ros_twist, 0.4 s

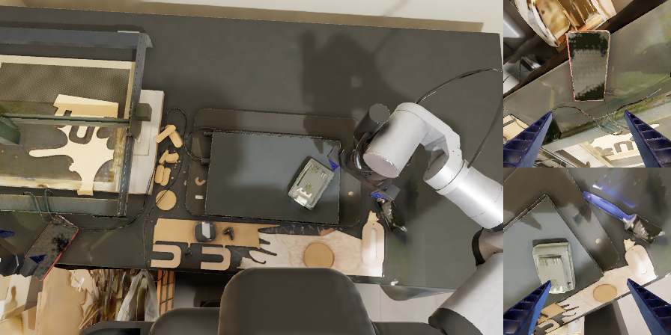R 341 -228 169, 0 0 -100, -60 -80 0, 102. L 194 554 127, 14 -9 -99, 54 84 0, 97. Camera 158 15 1105, 23 0 -97, -1 -100 0

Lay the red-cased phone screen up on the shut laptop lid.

right_twist: {linear: {x: -0.011, y: -0.090, z: 0.057}, angular: {x: 0.00, y: 0.00, z: 0.00}}
right_gripper: {position: 0.103}
left_twist: {linear: {x: 0.000, y: 0.000, z: 0.000}, angular: {x: 0.00, y: 0.00, z: 0.00}}
left_gripper: {position: 0.098}
